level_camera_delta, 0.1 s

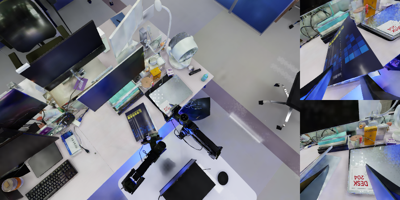R 132 1244 318, -69 24 68, 72 16 67, 87. L -10 1299 132, -34 45 83, 93 27 23, 61. Camera 1373, 0 95 30, 100 0 0

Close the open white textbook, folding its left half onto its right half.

R500500500 L504513504490506519499
